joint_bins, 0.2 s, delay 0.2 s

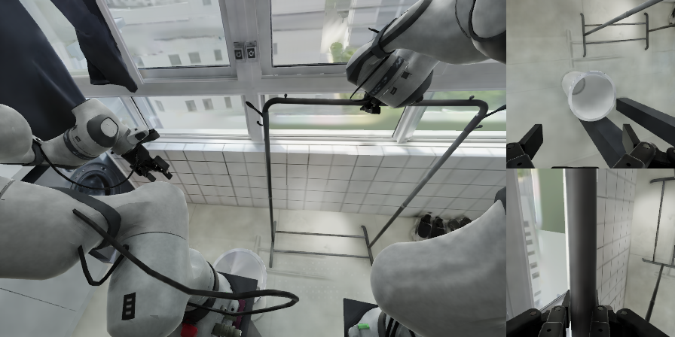R joints -14 16 19 -125 30 171 56, 686 -187 1304, 52 19 -83, -84 -8 -54, 23. L joints -67 -42 115 -130 32 127 24, 350 531 1164, 0 -34 -94, 0 -94 34, 88. Camera -107 0 1809, 64 22 -74, 22 -97 -10

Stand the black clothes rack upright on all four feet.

127 134 130 129 131 132 125 1 128 128 128 128 128 128 128 254
